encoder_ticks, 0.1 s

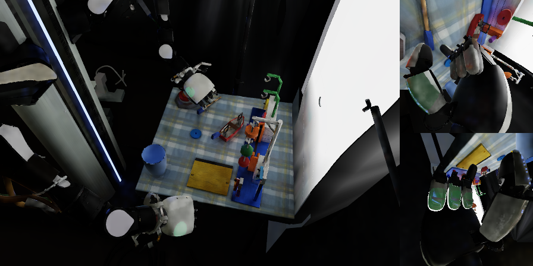R joints -56 -33 70 -54 38 37, 349 -300 112, -34 83 -45, -91 -18 36, 48, tips 49 114 70, 59 47 83, 27 85 -4, 45 78 -12, 57 81 -32. L joints 43 -51 33 121 34 -39, 354 142 41, -11 -18 -98, 84 -55 0, 19, tips 37 -96 72, 40 -55 77, 18 -76 6, 34 -76 -8, 48 -75 -21. Camera 505 -573 815, -13 59 -79, 98 21 0
1408,1672,2849,1431,2485,2471,48,49,114,70,59,47,83,27,85,-4,45,78,-12,57,81,-32,2540,1465,2427,3424,2435,1602,19,37,-96,72,40,-55,77,18,-76,6,34,-76,-8,48,-75,-21

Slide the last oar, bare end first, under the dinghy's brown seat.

1408,1672,2849,1431,2485,2471,53,49,114,70,59,48,82,27,85,-4,45,78,-12,57,81,-32,2553,1451,2435,3441,2450,1586,24,38,-96,72,40,-56,77,18,-76,6,34,-76,-8,48,-75,-21
